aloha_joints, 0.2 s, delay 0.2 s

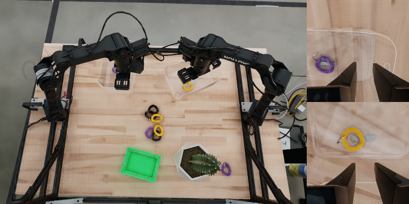R joints -31 106 88 -75 0 30, 172 -183 127, -2 -3 -100, 48 -88 2, 21. L joints 27 112 99 -79 0 27, 161 142 144, -1 2 -100, -100 2 1, 18. Camera -214 21 981, 29 -1 -96, 1 -100 1
[0.477, 1.947, 1.726, -1.381, 0.002, 0.479, 0.22, -0.541, 1.851, 1.544, -1.316, 0.005, 0.520, 0.27]

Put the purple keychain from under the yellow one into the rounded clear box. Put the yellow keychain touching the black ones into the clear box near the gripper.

[0.186, 2.129, 1.935, -1.404, 0.010, 0.125, 0.22, -0.420, 1.655, 1.366, -1.333, 0.008, 0.272, 0.27]
